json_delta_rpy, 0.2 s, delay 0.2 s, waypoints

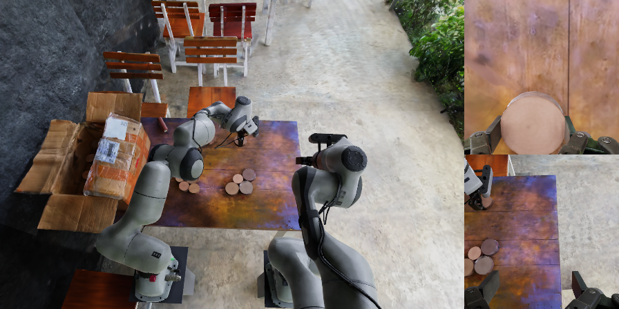R 350 -345 385, 46 -1 -89, 0 -100 1, 88. L 680 -67 16, 0 1 -100, -100 -1 0, 72. Camera -149 -35 1277, 50 1 -86, 4 -100 1

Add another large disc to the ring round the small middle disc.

{"right": {"position": {"x": 0.0, "y": 0.0, "z": 0.1}}, "left": {"position": {"x": -51.3, "y": 20.4, "z": 28.3}, "rotation": {"roll": -0.5, "pitch": 0.0, "yaw": -4.3}, "grip": 0.36}}
